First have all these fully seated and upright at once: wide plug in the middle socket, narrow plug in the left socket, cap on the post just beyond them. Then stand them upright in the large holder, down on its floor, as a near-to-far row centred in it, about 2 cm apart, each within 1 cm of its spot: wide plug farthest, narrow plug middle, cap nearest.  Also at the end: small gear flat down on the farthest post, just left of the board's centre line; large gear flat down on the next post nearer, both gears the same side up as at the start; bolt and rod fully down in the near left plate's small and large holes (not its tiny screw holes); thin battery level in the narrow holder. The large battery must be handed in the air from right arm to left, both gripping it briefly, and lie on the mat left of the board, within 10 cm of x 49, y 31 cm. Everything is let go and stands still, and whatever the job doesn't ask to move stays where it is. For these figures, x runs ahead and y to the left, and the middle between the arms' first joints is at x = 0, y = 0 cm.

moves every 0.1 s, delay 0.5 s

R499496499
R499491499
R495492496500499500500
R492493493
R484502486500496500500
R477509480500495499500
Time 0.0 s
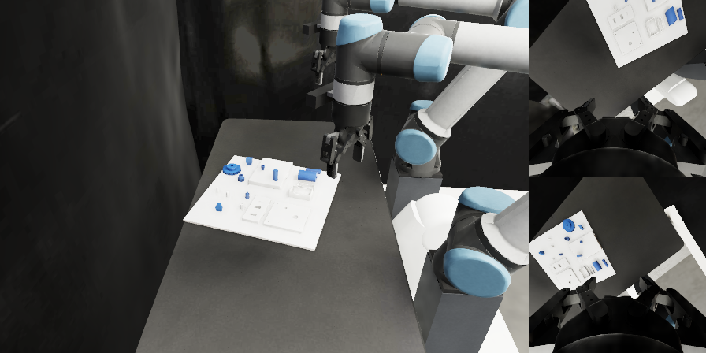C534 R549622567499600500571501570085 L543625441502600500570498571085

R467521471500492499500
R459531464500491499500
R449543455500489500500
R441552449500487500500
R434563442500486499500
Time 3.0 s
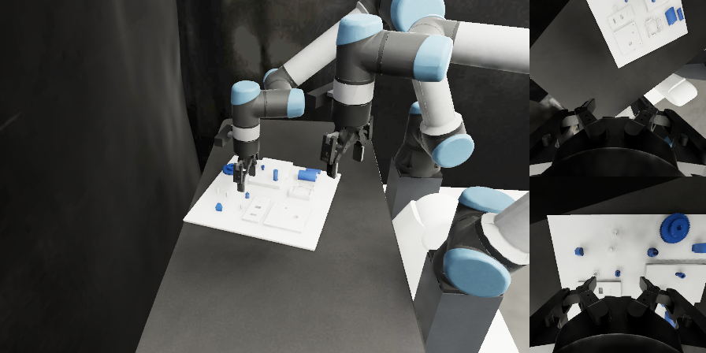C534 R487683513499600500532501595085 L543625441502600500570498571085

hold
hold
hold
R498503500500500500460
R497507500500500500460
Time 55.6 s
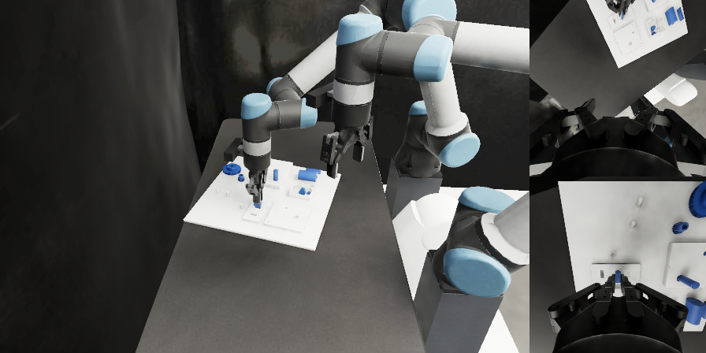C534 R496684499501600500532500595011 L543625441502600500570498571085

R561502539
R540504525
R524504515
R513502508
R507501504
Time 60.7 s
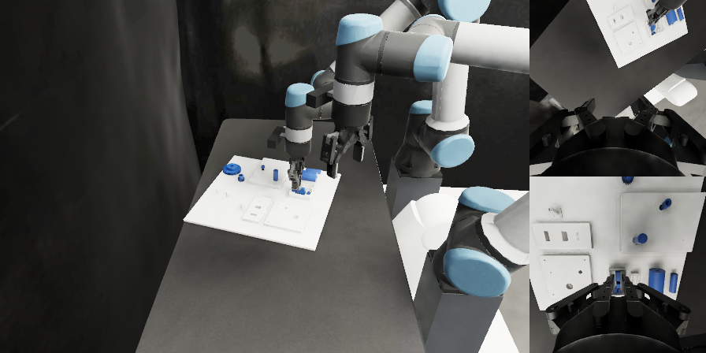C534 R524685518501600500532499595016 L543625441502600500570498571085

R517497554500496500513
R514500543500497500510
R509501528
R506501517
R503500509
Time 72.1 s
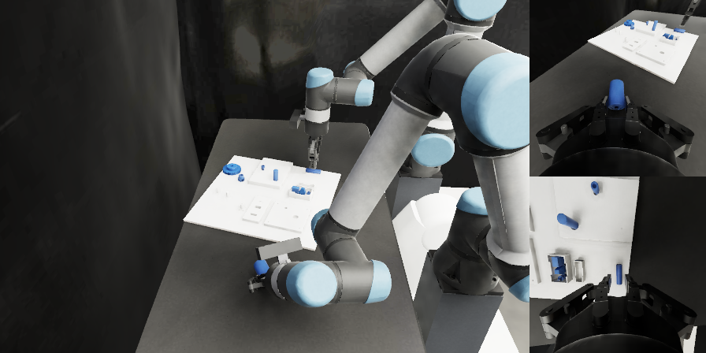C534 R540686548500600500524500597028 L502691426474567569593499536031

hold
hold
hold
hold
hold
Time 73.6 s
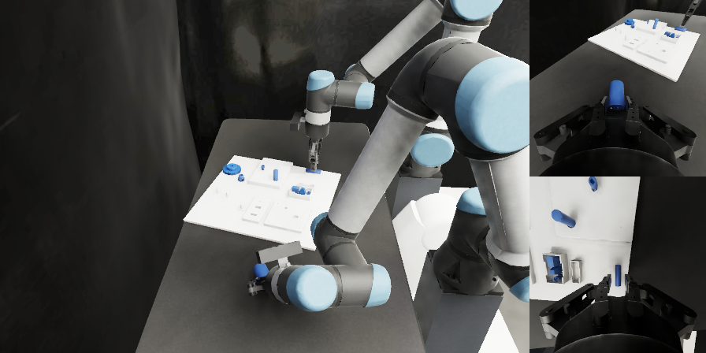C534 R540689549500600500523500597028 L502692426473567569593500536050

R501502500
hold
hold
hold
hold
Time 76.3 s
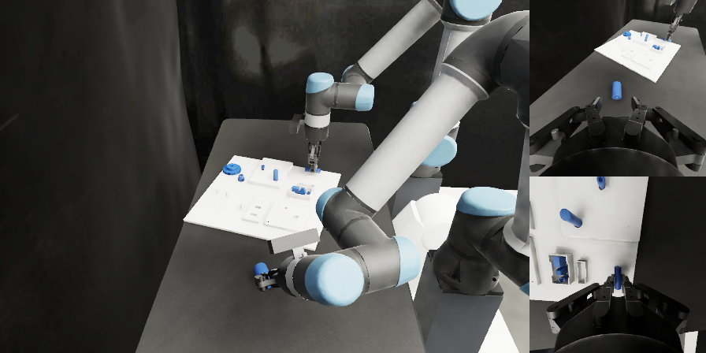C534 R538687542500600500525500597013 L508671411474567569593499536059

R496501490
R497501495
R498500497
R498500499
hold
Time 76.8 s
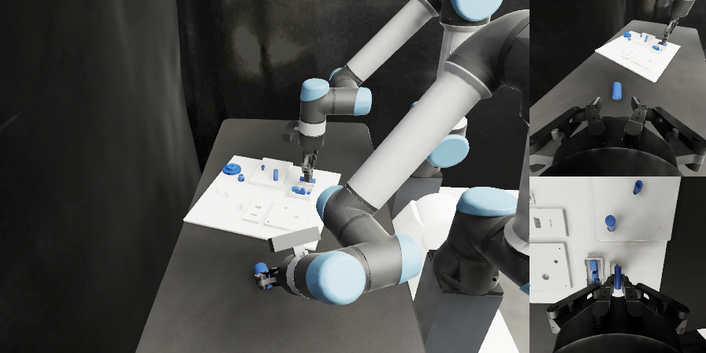C534 R534687527500600500531500595013 L508669410473567569593500536059

hold
hold
hold
hold
hold
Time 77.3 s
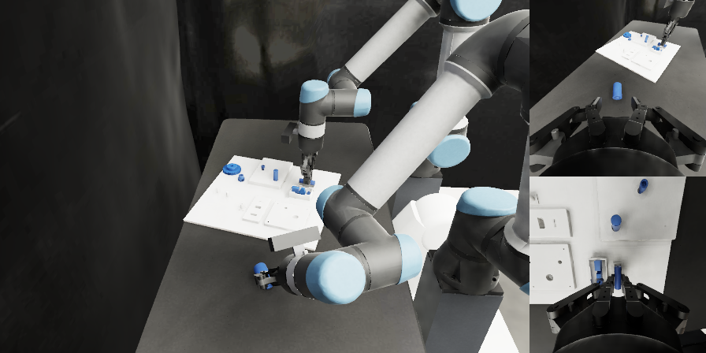C534 R533687526500600500532500595013 L507669410473567569593500536059

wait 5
R500500500499501498490
R500501500498502497490
R500502500498502497490
R500503500498502498490
R499504500
R499504500
R499504500
R499503500
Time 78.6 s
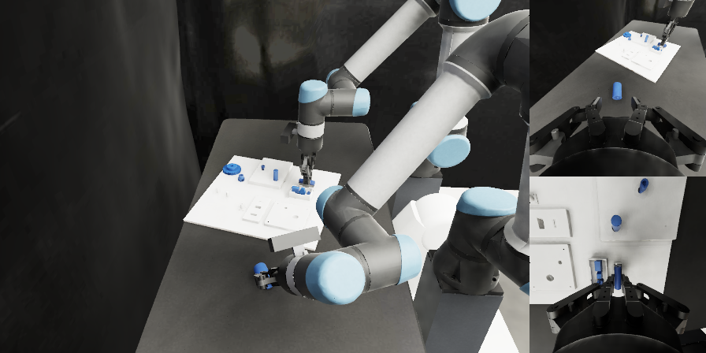C534 R533687526501600499533500595013 L507670411473567569593500536059

R499504500
R500504500
R500504500
R500503500
R500503500
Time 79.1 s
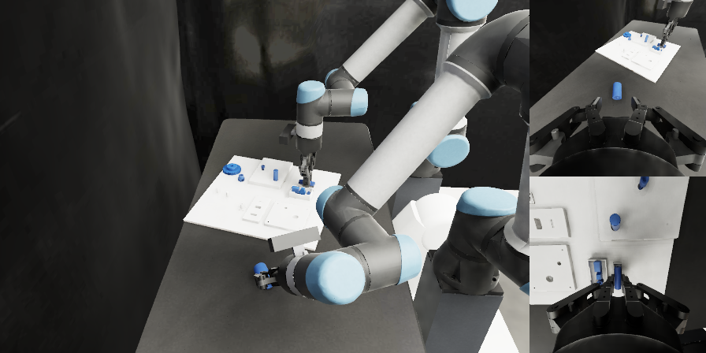C534 R533688526502600498534501594013 L507670411473567569593500536059

R500502500
hold
hold
hold
hold
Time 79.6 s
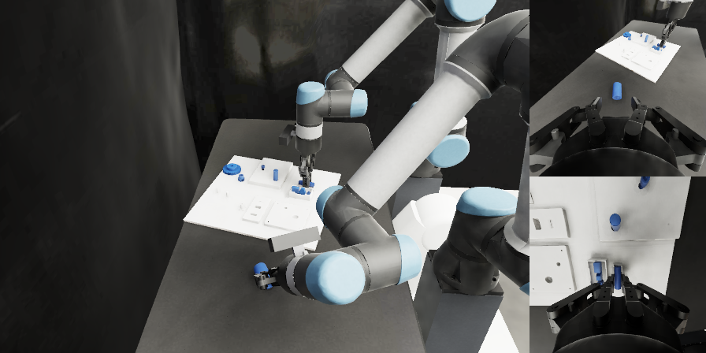C534 R533689526502600498534501594013 L507670411473567569593500536059

hold
hold
R500500500500500500514
R500500500500500500508
R500500500500500500508
R500500500500500500508
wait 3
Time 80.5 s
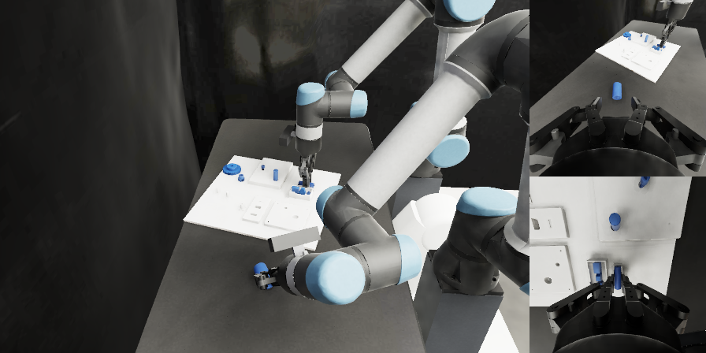C534 R533689526502600498534501594013 L507670411473567569593500536059

hold
R500495500
R500490500
R495489502500500500509
R489487503500499501509
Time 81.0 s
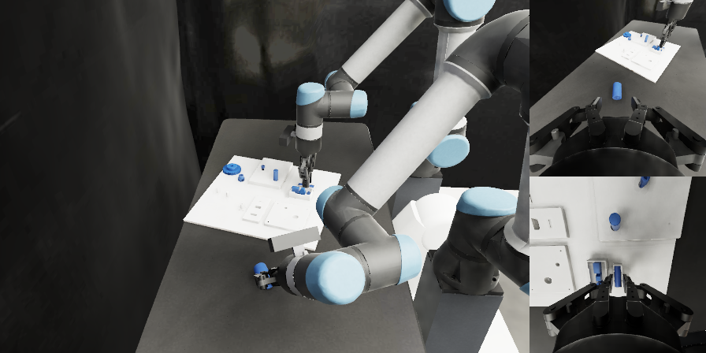C534 R533689526502600498534501594021 L507670411473567569593500536059

R470483509501499501509
R452478515501499502509
R437473520502498502500
R428471523502498502500
R437475521502498502500
R449480517
R467495512
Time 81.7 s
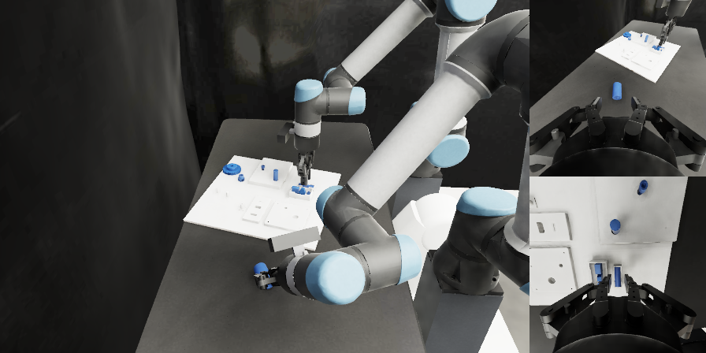C534 R529686527502600498533501594030 L507670411473567569593500536059

R482509507
R491519504
R495526502
R496524502
R497521501
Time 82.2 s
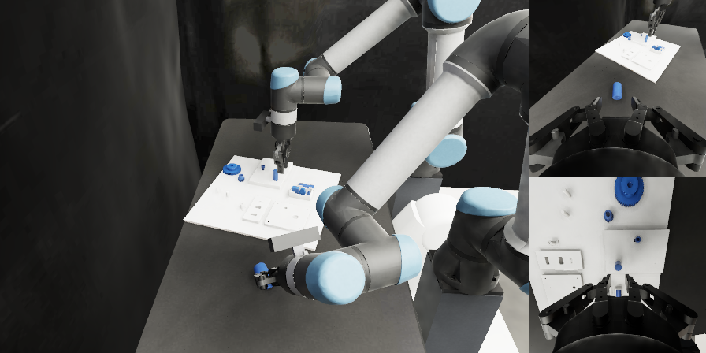C534 R512679532500600500532500595030 L507670411473567569593500536059

R498514501
R499508501
R499504501
R500502501
hold
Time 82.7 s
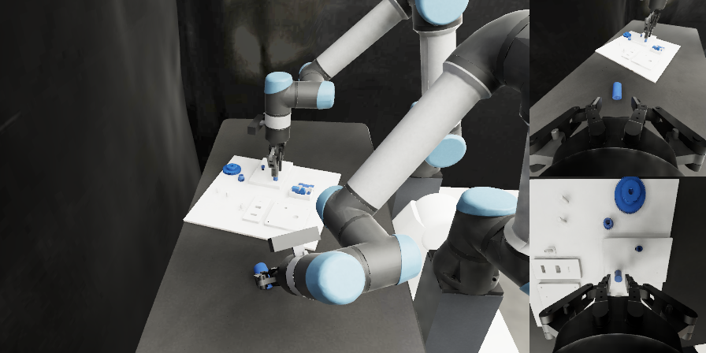C534 R509685533500600500532500595030 L507670411473567569593500536059

hold
hold
R500500500500500500470
R500499500500500500470
R500499500500500500470
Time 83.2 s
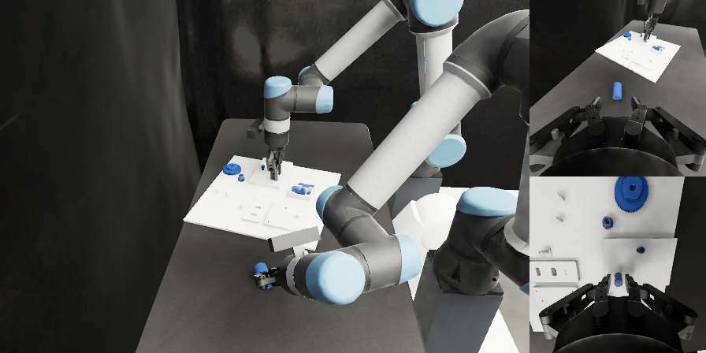C534 R509687533500600500532500595030 L507670411473567569593500536059

hold
R499495500500500500481
R498492500500500500485
R499485500500500500485
R499479500500500500485
R500480496
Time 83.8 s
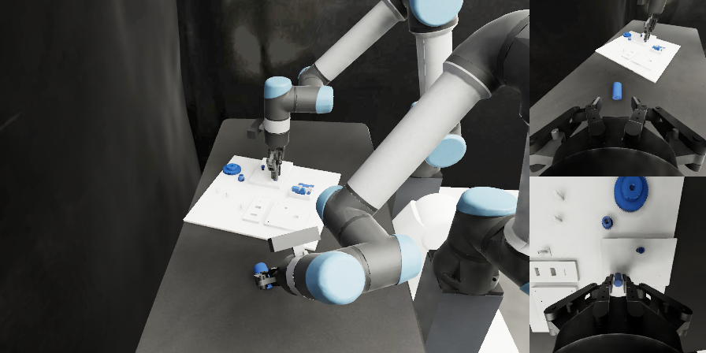C534 R509687533500600500532500595014 L507670411473567569593500536059

R501482493
R505487477
R510491462
R516495438
R522497419
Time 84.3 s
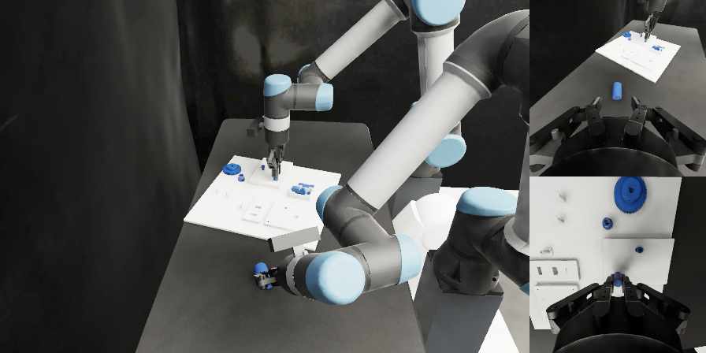C534 R509684533501600500532500595014 L507670411473567569593500536059

R527499404
R530501396
R528503402
R526504411
R519504432
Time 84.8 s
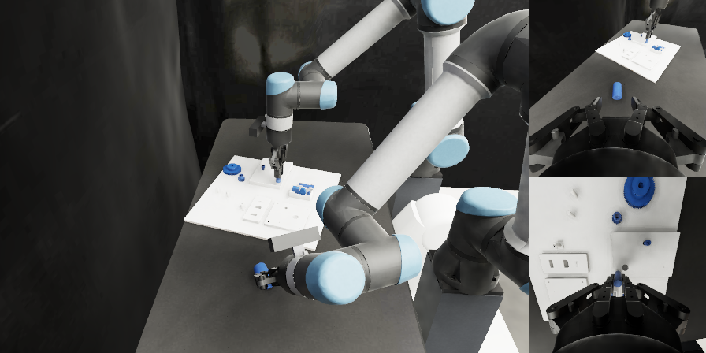C534 R512682523501600500532500595014 L507670411473567569593500536059

R514504451
R508503469
R504501482
R501500490
R500499494
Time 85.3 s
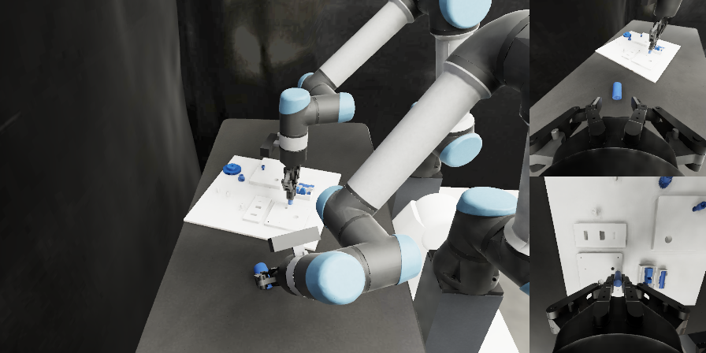C534 R521683495501600500532500595014 L507670411473567569593500536059

R499499496
R499499497
R499499498
hold
hold
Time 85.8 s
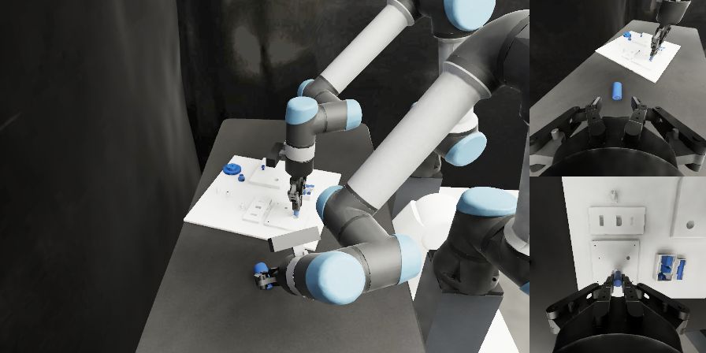C534 R523684488501600500532500595014 L507670411473567569593500536059

hold
hold
hold
R500501499
R500502499499500499490
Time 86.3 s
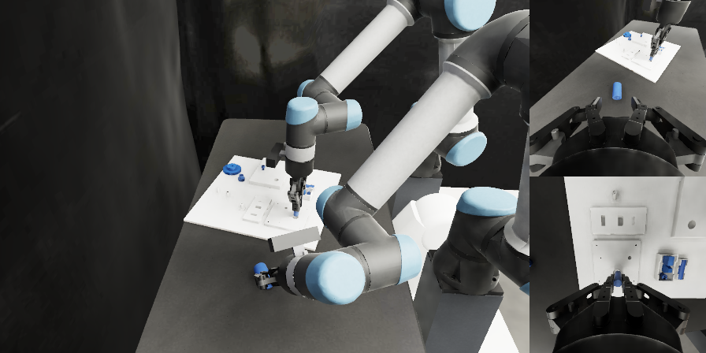C534 R523683487500600500532500595014 L507670411473567569593500536059

R500503499
R500504499
R500504500
R500503501
R500503501
R500503501
R500504501
R500505501
R500504501
R501503501
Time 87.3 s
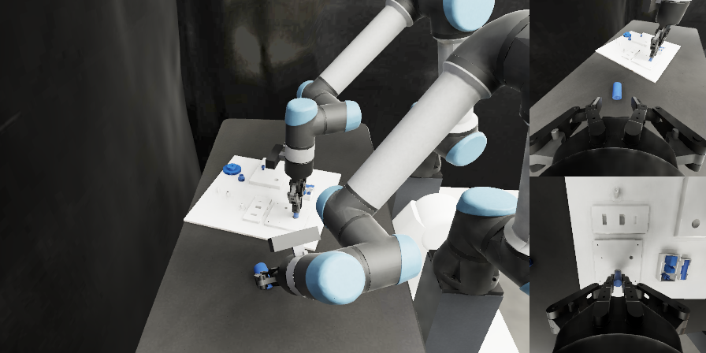C534 R523684487501600499531501595014 L507670411473567569593500536059

R501503502
R501503502
R502503502
R502503502
R502503502
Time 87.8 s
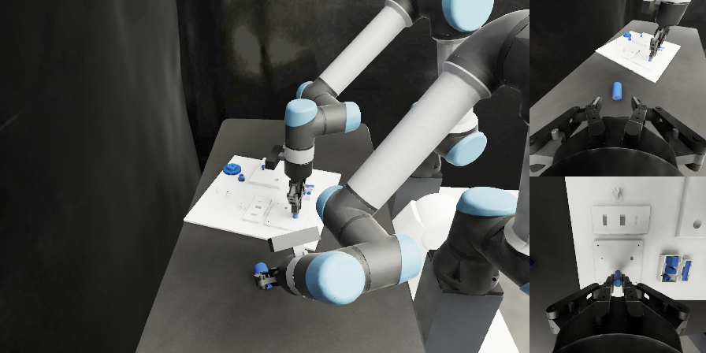C534 R522685487500600499532501595014 L507670411473567569593500536059

R502503502
R502503502
R502503502
R502503502
R502503502
R502503502
R503502502
R505501503
R504501503
R503501504
R502502504
R501502504
R500502503
R500502502
R500502501
R500502500
R501501499
R501501499
R502501499
R503501499
R504501500
R505501501
R505501502
R505501503
R503502502
R502502502
R501503501
R501503501
R501503501
R501503501
R501503501
R501503501
R501503501
R501503501
R501503502
R501503502
R501502501
R501502501
R501502501
R501502501
R501502502
R501499502
R502495502
R502495502
R502496501
R501496501
R500497501
R499497501
R499497501
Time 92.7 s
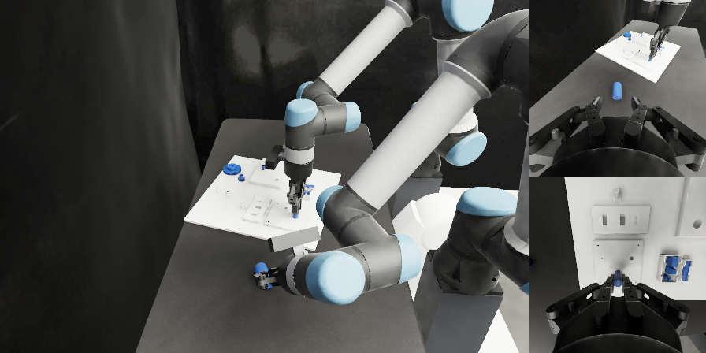C534 R523685487501600499532501595014 L507670411473567569593500536059

R499497501
R499498501
hold
hold
hold
hold
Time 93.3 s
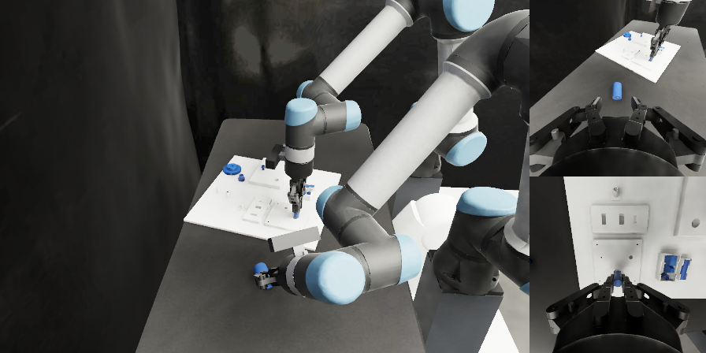C534 R523684487501600499532500595014 L507670411473567569593500536059

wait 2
R500501500499500500490
R500502500
R501503499
R501504499
R502504499
R502505500
R502505500
R502506500
R501506500
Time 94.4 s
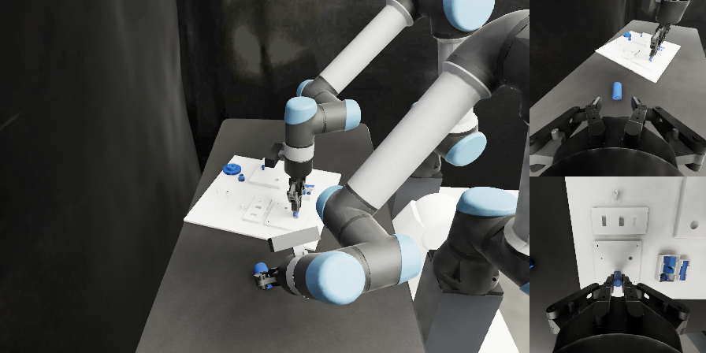C534 R522684487501600498532501595014 L507670411473567569593500536059

R501506500
R502505500
R502504500
R502504500
R502504500
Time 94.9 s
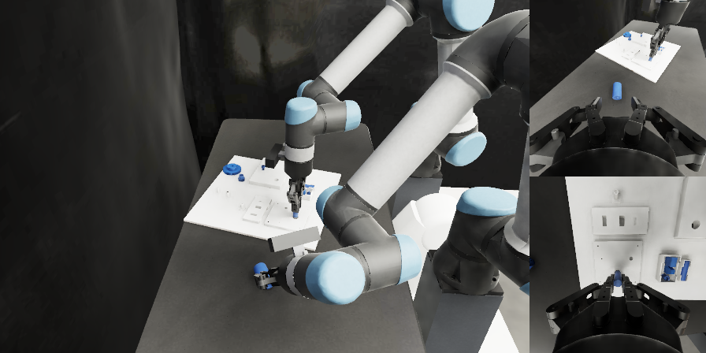C534 R522684487500600498532502595014 L507670411473567569593500536059

R502503500
R502503500
R502503500
R502503500
R502503500
R502503500
R502503500
R502503500
R502503500
R502503500
R504502501
R505501501
R505501502
R504501503
R502501502
R500500502
hold
R499500501
R498500500
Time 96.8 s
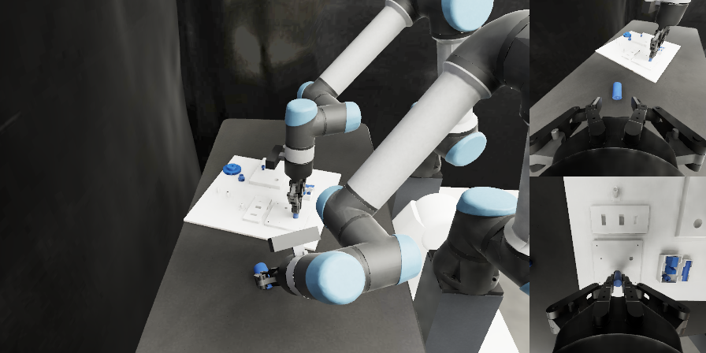C534 R523685487501600498532502595014 L507670411473567569593500536059

R498500500
R498500499
R498500498
R499499498
R500499497
R501499497
R502499497
R502499498
R503499498
R503499499
R504499500
R503499501
R503499501
R501499501
R500500500
hold
R499500500
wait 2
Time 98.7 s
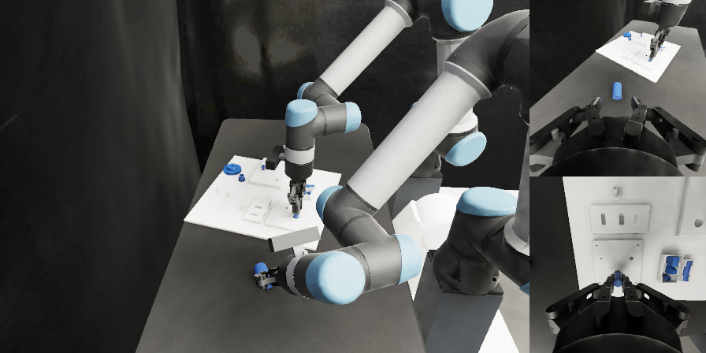C534 R523686487501600498532501595014 L507670411473567569593500536059

hold
hold
R499502499
R500504499
R500505499
R499505499
R500504500
R500503500
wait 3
R500501500500500500514
R500500500500500500512
R500500500500500500512
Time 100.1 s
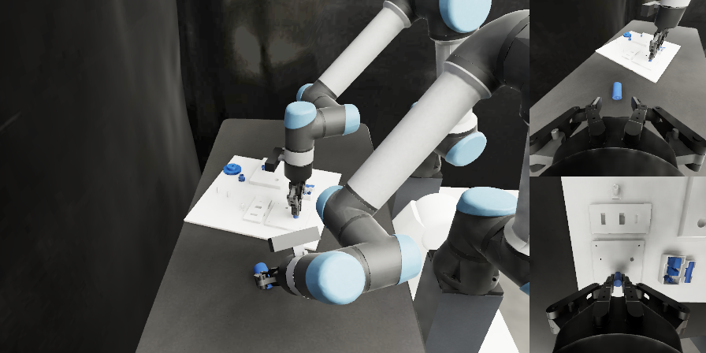C534 R523687487501600498532501595014 L507670411473567569593500536059

R500500500500500500512
R500497500500500500509
R500493500
R501486500
R500479500
R500474500
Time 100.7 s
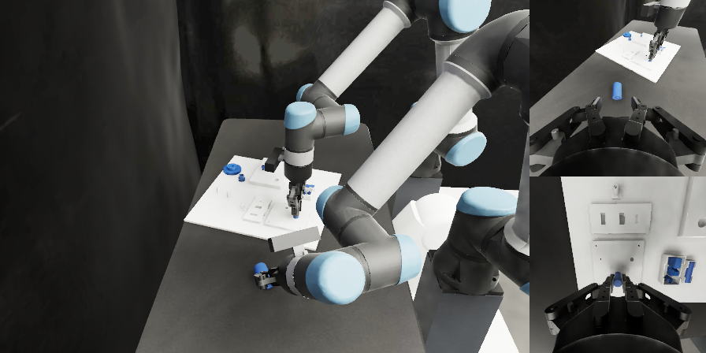C534 R522687487501600498532501595027 L507670411473567569593500536059

R499471500
R499474502
R498479504
R494484514
R490488524
